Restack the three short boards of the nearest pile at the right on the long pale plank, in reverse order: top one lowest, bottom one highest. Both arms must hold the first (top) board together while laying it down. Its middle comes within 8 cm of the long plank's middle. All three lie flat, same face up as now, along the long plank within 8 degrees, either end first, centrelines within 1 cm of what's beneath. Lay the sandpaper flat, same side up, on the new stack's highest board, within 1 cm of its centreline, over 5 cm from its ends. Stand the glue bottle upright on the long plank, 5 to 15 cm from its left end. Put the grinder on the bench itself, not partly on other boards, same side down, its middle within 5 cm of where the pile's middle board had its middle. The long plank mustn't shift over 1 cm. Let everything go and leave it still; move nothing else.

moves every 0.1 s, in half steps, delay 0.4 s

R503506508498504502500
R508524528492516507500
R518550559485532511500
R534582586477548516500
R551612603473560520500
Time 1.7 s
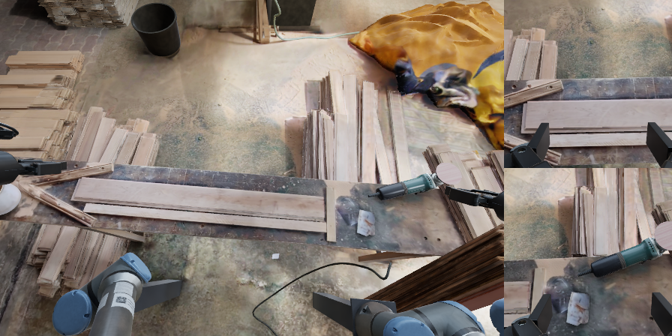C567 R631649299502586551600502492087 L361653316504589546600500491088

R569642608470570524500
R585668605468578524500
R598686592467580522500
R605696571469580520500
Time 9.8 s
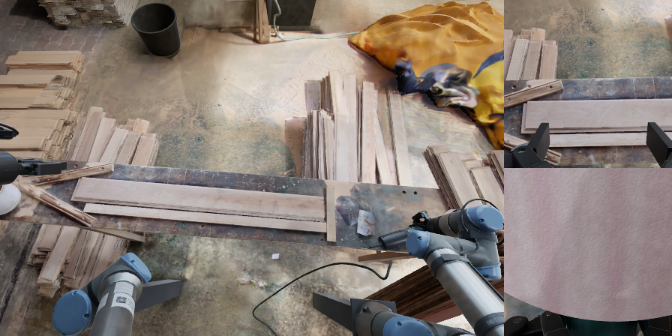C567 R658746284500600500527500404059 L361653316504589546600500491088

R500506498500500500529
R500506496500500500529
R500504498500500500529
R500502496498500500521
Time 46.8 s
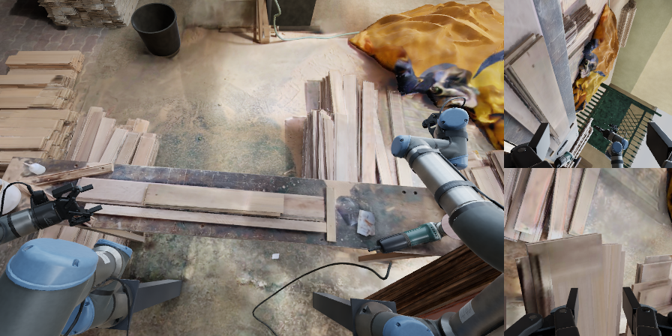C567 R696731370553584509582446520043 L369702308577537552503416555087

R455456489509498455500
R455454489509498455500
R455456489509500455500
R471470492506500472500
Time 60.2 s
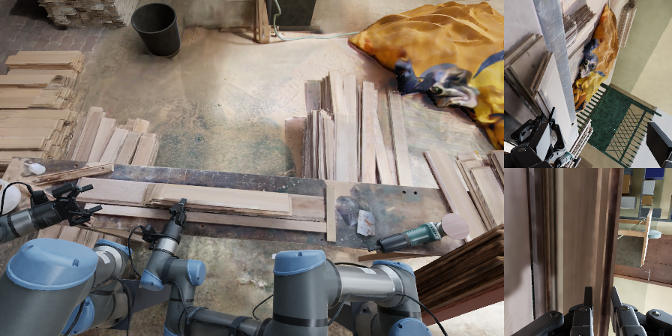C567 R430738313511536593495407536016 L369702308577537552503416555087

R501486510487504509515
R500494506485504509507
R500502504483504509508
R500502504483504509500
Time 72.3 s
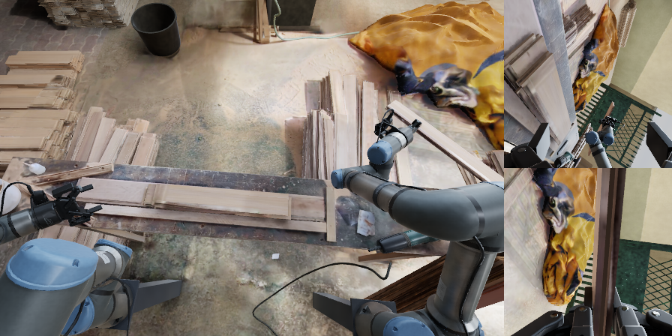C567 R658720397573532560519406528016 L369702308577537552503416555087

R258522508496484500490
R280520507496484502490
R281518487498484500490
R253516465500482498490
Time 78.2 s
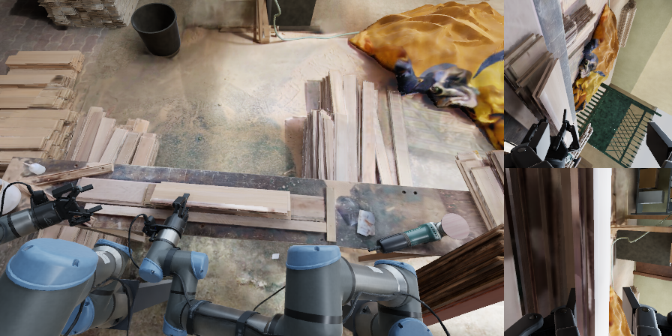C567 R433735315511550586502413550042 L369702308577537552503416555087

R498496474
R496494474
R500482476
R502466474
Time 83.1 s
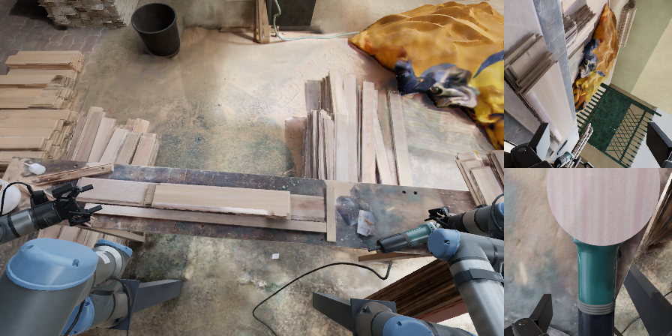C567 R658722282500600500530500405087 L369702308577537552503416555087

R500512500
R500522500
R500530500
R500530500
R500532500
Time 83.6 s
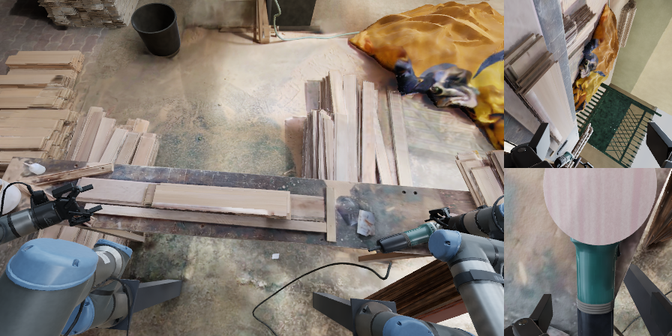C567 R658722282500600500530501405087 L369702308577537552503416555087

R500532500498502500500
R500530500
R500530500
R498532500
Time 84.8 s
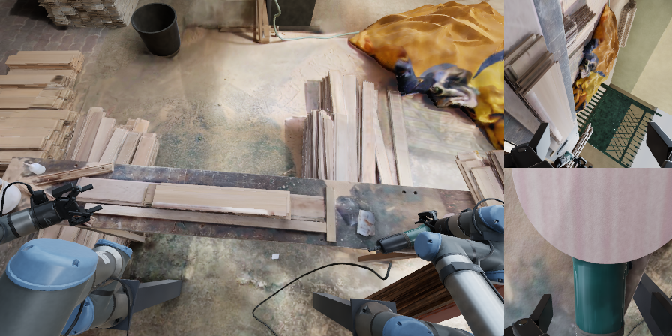C567 R658737283500600500529500404087 L369702308577537552503416555087

R500528498
R500530500
R500530498
R500524500500502500491
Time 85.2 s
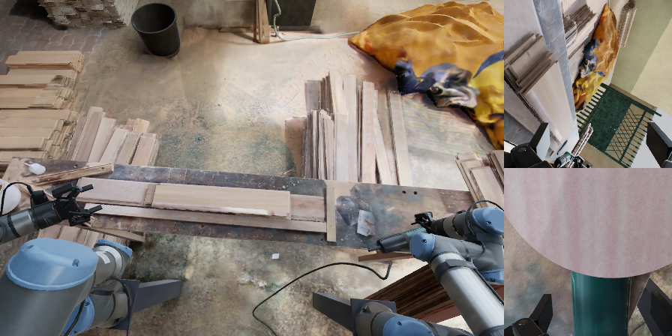C567 R658742283500600500529500404087 L369702308577537552503416555087

R500518498500502500491
R500510500500502500482
R500508498500500500491
R500502500500500500484
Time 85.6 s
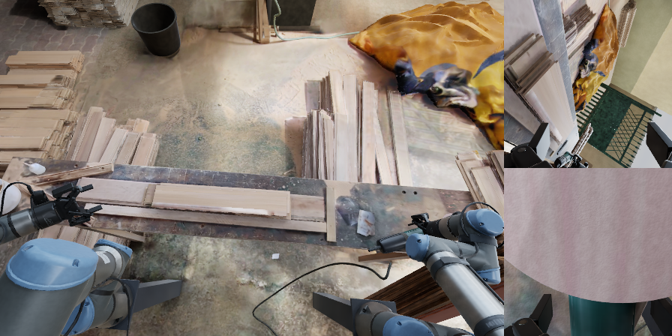C567 R658747283500600500529500404087 L369702308577537552503416555087

R500500498500500500493
R500498498500500500486
R500494500500500500493
R500494500500500500460
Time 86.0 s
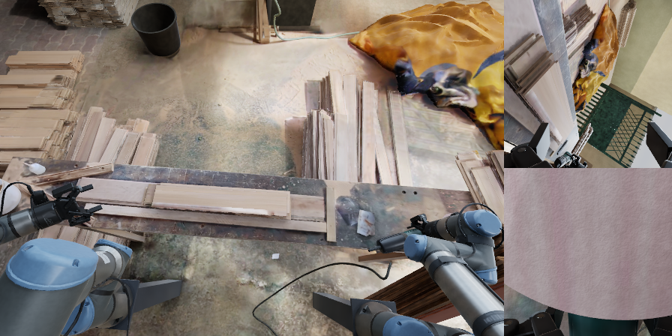C567 R658749283500600500528500404069 L369702308577537552503416555087

R500492502500500500460
R500488504502500500460
R500486504500500500460
R490474525
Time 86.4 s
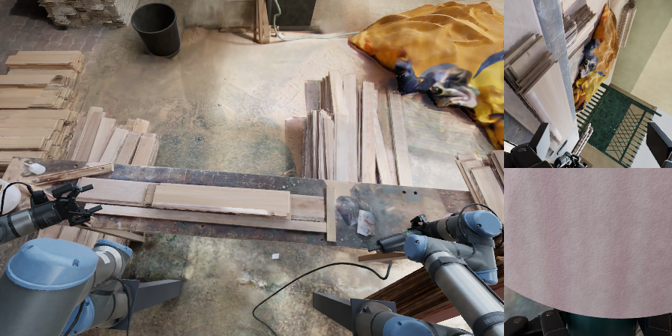C567 R658749282500600500528500404059 L369702308577537552503416555087

R479462544
R468452560
R468454556
R481470539
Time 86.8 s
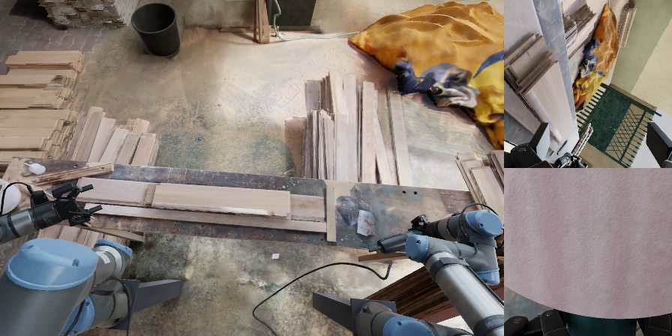C567 R658747282499600499528499404059 L369702308577537552503416555087

R493486518
R500496502
R500496504
R500498504
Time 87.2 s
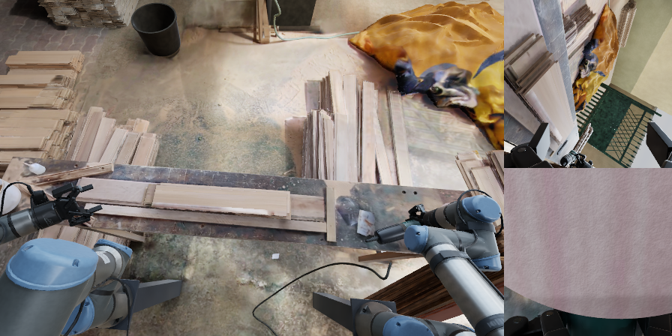C567 R653740291499600499528499404059 L369702308577537552503416555087

hold
R502498504502498500490
R505498508502494500490
R509496515500490500490
R516494523500484500490
R522492529500478500490
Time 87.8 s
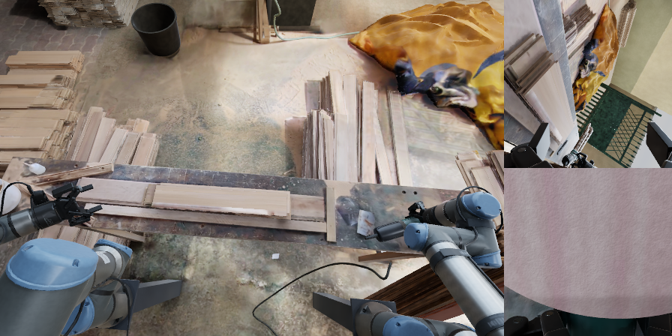C567 R652739292500600500528500404059 L369702308577537552503416555087

R528492534500472500490
R533492542500470500490
R537492546500466500490
R543494549500462500490
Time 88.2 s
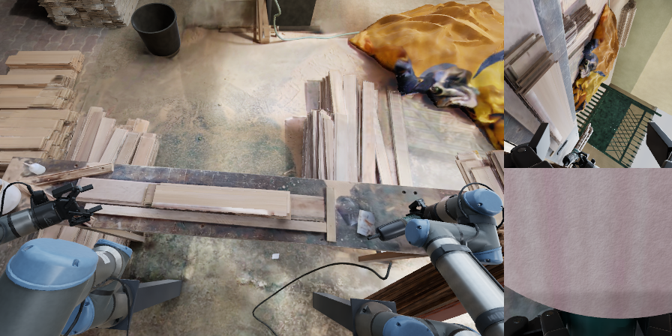C567 R655738296500600500537500407059 L369702308577537552503416555087

R550494551500458500490
R554496555500456500490
R558496554500454500490
R562500554498452500490
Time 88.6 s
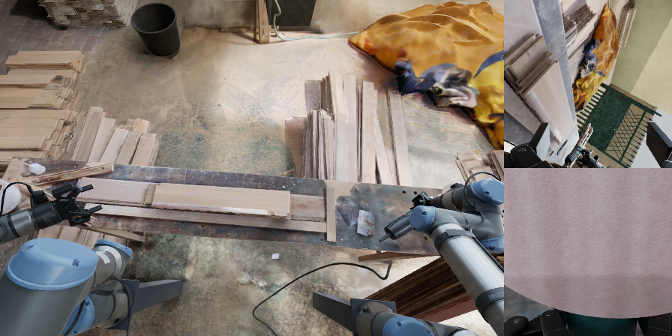C567 R660737303500600500553500415059 L369702308577537552503416555087

R566502552498452500490
R568504552500452500490
R571506549500452500490
R573508547500452500490
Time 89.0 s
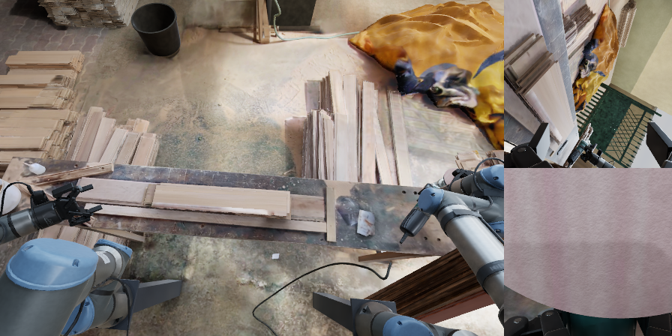C567 R670736313500600500575500434059 L369702308577537552503416555087

R573512543500452500490
R573512539500454500490
R569514535500456500490
R566514532500460500490
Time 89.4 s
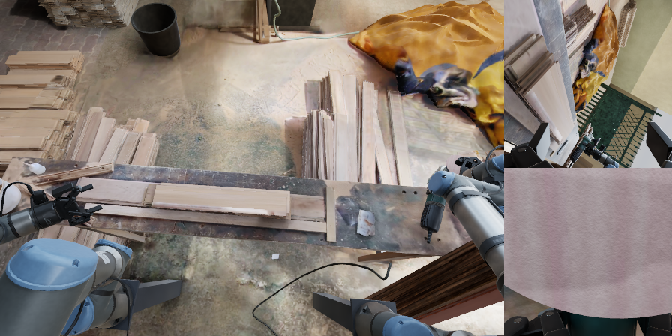C567 R683736322500600500591500460059 L369702308577537552503416555087

R562516528500462500490
R560514524500466500490
R552514521500470500490
R545512515500474500490
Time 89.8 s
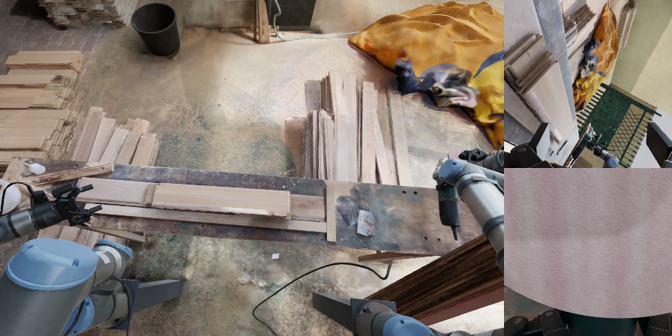C567 R696738329500600500599500487059 L369702308577537552503416555087

R535512510500478500490
R526508506500484500490
R516506503498492500490
R508502503
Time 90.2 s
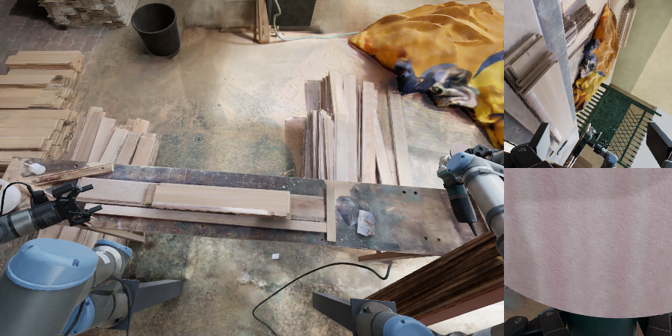C567 R706741334500600500600500509059 L369702308577537552503416555087

hold
hold
hold
hold
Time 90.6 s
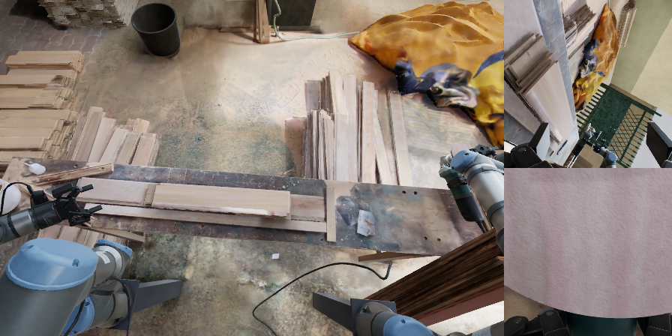C567 R710742335500600500598500518059 L369702308577537552503416555087

R503504490
R505506480
R506510470
R504504472
R506504472
R506504472
R506506470
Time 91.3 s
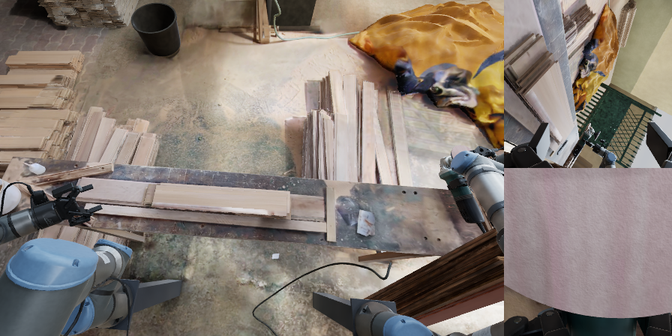C567 R711744333500600499598500518059 L369702308577537552503416555087

R504506470
R504506472
R506504472
R505506480
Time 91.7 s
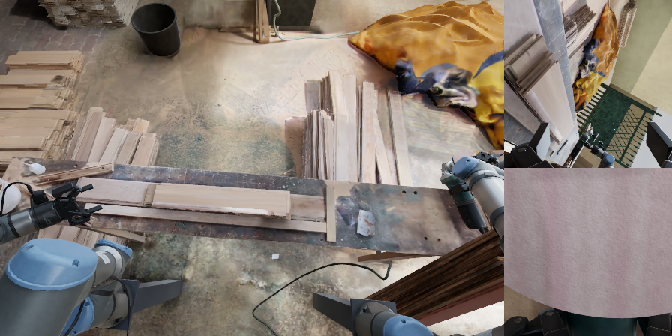C567 R712745328500600499598500518059 L369702308577537552503416555087

R503506486
R500506496
R500506496
R500504498502500500529
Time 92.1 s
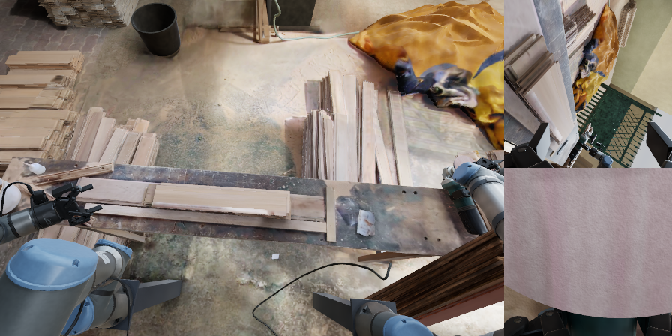C567 R713747323500600499598500518059 L369702308577537552503416555087

R500504498500500500529
R498502498500500500529
R498500498500500502521
R496494498500500502508
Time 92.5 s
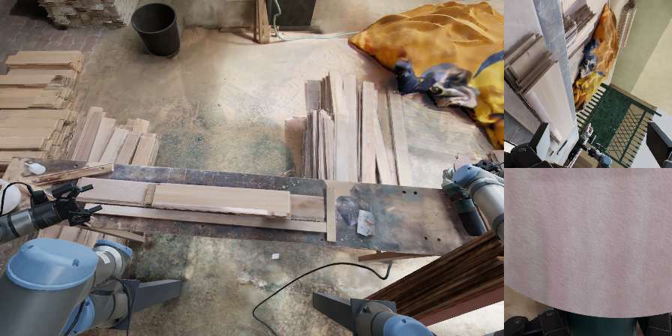C567 R713748322500600500598500518059 L369702308577537552503416555087

R498484498
R500458498
R500436500
R500430500
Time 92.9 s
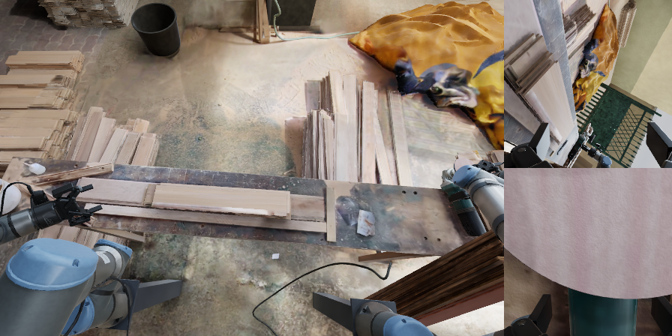C567 R713748322500600500598500518087 L369702308577537552503416555087

R500438500
R500464500
R500484500
hold
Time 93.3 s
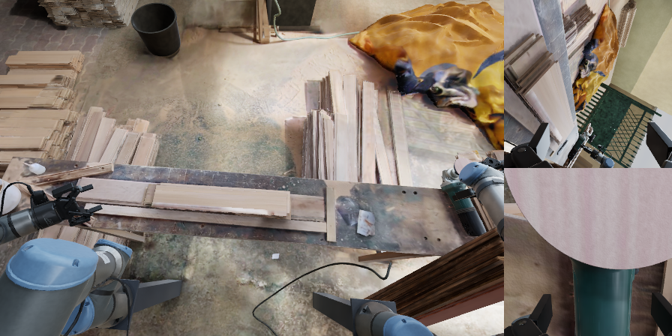C567 R713740322499600500598500518087 L369702308577537552503416555087

hold
R492500501
R468498506500502500500
R433494513500504500500
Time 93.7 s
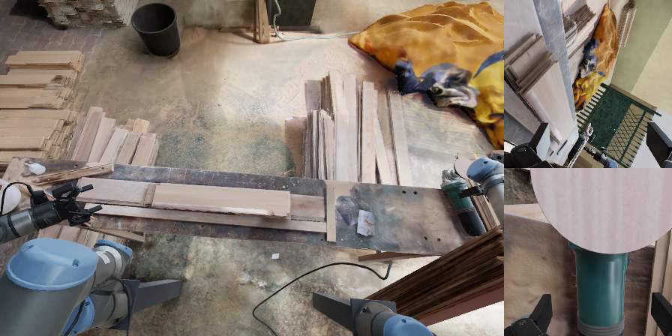C567 R713734322500600500598500518087 L369702308577537552503416555087

R397492517500508500500
R367490515500512500500
R344492510500514500500
R328492500500516500500
R317496488498516500500
R314498472498518500500
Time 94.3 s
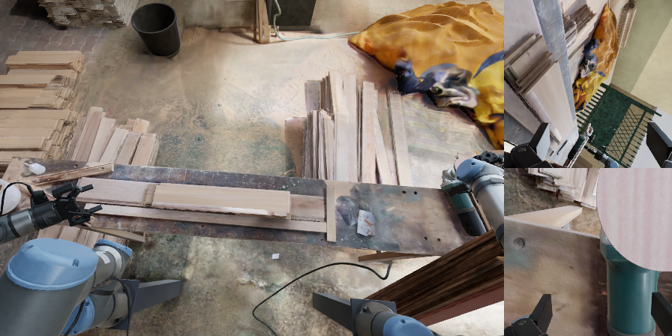C567 R700733324500600500599500514087 L369702308577537552503416555087

R317504458500518498500
R326508442500518498500
R339514433500518500500
R359516425500516500500
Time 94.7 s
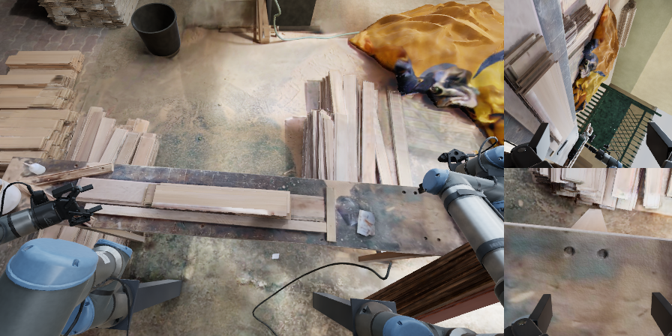C567 R669732324499600500600501504087 L369702308577537552503416555087

R376520422500516500500
R397520425500514500500
R417522431500514500500
R436520440500510500500
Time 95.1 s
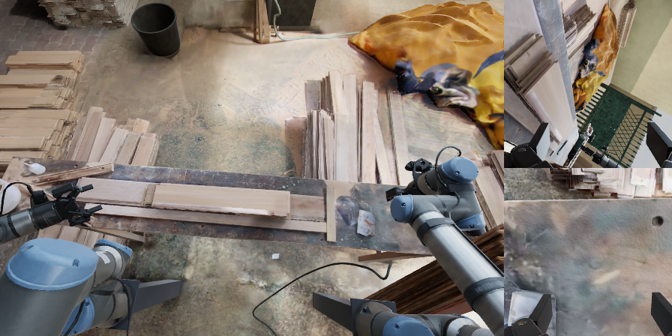C567 R638733313500600500600500493087 L369702308577537552503416555087

R457516453500508500500
R476510472
R489504487
R498502496
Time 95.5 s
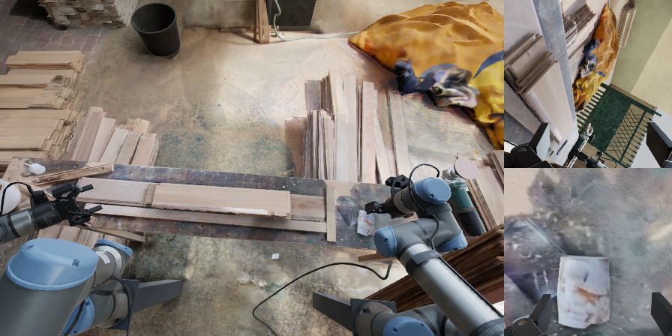C567 R619737300500600500599500484087 L369702308577537552503416555087

hold
hold
hold
R498524500
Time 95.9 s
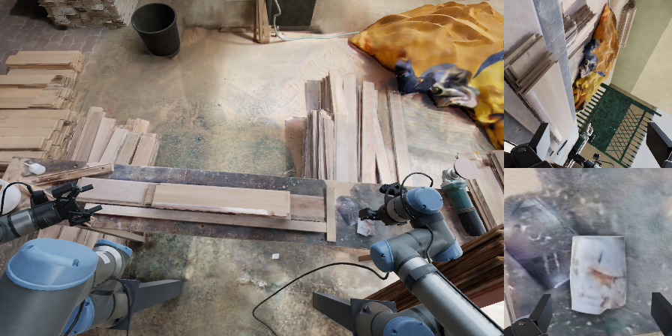C567 R615738295500600500598500481087 L369702308577537552503416555087

R498570504
R498610502500502500500
R500600498
R502554496
R500514498
hold
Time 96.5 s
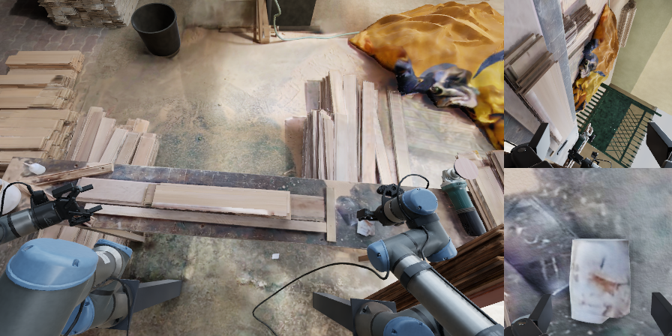C567 R614745296500600500598500481087 L369702308577537552503416555087

hold
hold
R500502500
hold
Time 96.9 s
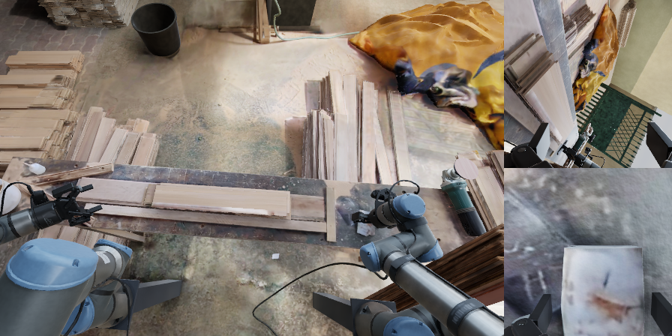C567 R614755296500600500598500480087 L369702308577537552503416555087

R500504500
hold
R500504500
hold
R500504500
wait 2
R500502500
